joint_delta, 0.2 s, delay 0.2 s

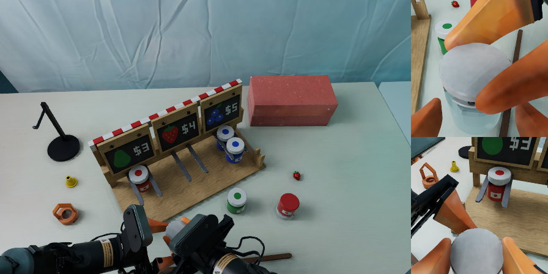R joints 70 86 -22 42 -37 -19, 199 0 147, 65 62 -45, 68 -73 -3, 45. L joints -40 94 -19 43 -45 -17, 193 15 104, 29 -82 -50, -94 -33 0, 65. Camera -13 -46 746, 59 -3 -80, -5 -100 0

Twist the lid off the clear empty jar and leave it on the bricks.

R500500500500500500455 L488516484477501517501
